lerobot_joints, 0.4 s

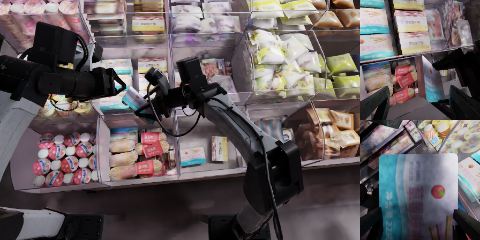R joints 26 109 85 -26 -59 -12, 347 53 394, -8 92 -39, 86 -14 -49, 72. L joints -15 92 101 -67 18 -23, 361 131 470, 41 -42 -81, -4 -89 45, 69. Camera 58 -25 971, 39 -6 -92, 0 -100 7
{"right_j1.pos": 26.2, "right_j2.pos": 108.8, "right_j3.pos": 85.3, "right_j4.pos": -25.6, "right_j5.pos": -59.0, "right_j6.pos": -12.2, "right_grip.pos": 73, "left_j1.pos": -14.8, "left_j2.pos": 92.1, "left_j3.pos": 101.0, "left_j4.pos": -66.9, "left_j5.pos": 17.9, "left_j6.pos": -23.3, "left_grip.pos": 70}

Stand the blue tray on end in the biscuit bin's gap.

{"right_j1.pos": 26.2, "right_j2.pos": 108.9, "right_j3.pos": 85.9, "right_j4.pos": -25.4, "right_j5.pos": -59.6, "right_j6.pos": -11.6, "right_grip.pos": 69, "left_j1.pos": -14.8, "left_j2.pos": 92.1, "left_j3.pos": 101.0, "left_j4.pos": -66.8, "left_j5.pos": 17.9, "left_j6.pos": -23.3, "left_grip.pos": 69}
